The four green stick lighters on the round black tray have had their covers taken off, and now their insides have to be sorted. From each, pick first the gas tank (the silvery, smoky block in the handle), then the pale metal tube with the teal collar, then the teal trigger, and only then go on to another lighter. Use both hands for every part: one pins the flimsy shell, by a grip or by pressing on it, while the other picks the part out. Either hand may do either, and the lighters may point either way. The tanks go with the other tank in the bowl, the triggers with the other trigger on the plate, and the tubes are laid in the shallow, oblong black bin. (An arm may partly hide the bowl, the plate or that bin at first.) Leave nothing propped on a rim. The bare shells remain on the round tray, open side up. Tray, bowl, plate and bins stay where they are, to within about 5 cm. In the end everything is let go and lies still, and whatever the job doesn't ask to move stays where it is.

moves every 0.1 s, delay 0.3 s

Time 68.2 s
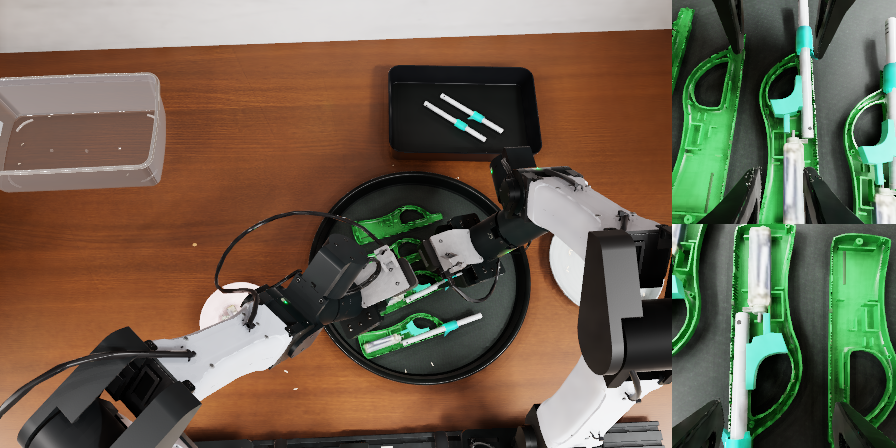C568 R537717313442579481460493591053 L518710305562573530541503409022

R489491499500499505500 L494518494497499505500
R490491499500499504500 L494517494497499504500
R492492499500499503500 L494514495498499503500
R495494501 L497508497
R497495501 L499503499
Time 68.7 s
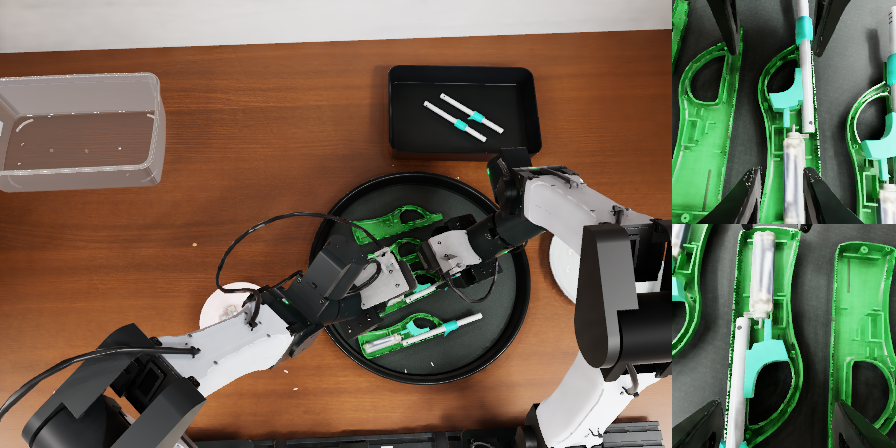C568 R535716313440578480458491591053 L517713304560575529541503409022

R499497501
R500497500
R500498501
R500498501
R500498501
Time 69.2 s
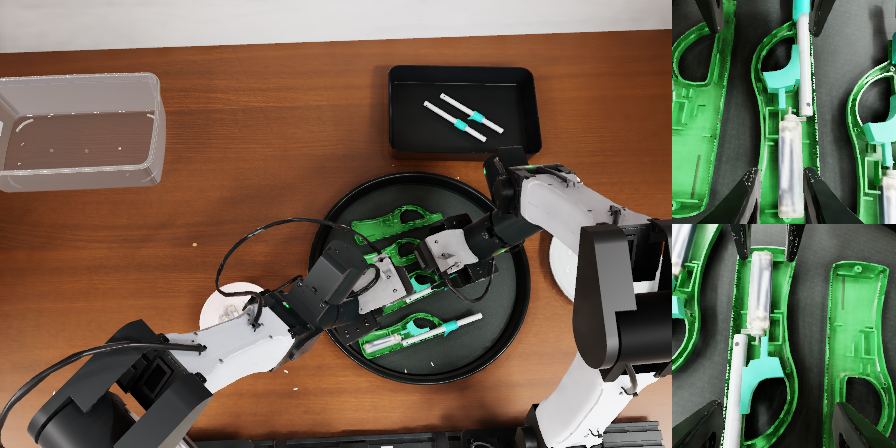C568 R534715313439576479458491590053 L516715303559576529541503409022

R500498501
R501498501
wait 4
R501506498498500500500 L499506499498500501500
R501511496496500500500 L498510498496499502500
R501514495495500500500 L498511497496499502500
R501517493493500500500 L498509498497499502500
R501518492492500499500 L499508498497500502500
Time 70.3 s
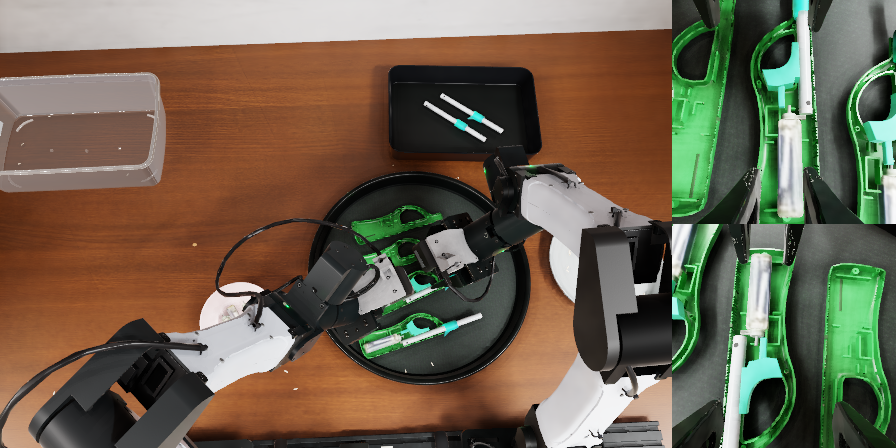C568 R534715313439576480458490590053 L516716303558577528541503409022

R501518492493500500500 L498508498497500502500
R501517492493500500500 L499508498498500502500
R501516493493500500500 L499505499
R501516494494500500500 L499505499498500501500
R500515495494499500500 L499505499
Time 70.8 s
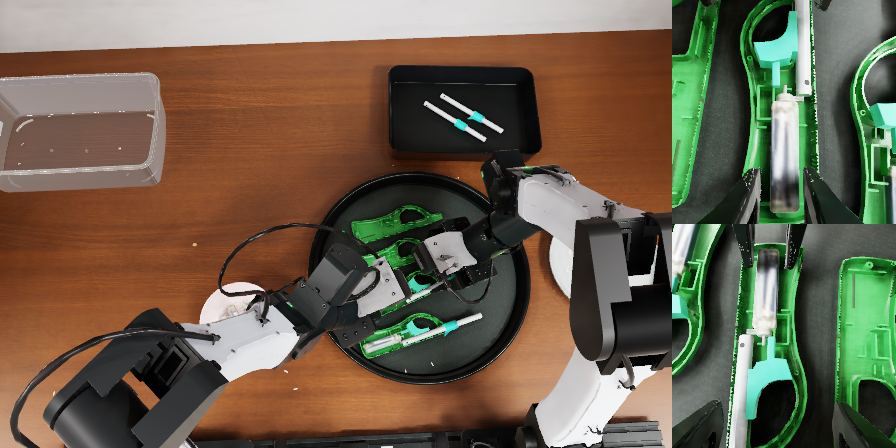C568 R534718312439576476458494591053 L515720302555579526542500409022

R500513496495499500500 L499503499
R500511496496499500500
R500509495496500500500
R500509495496500500500
R500509495496500500500
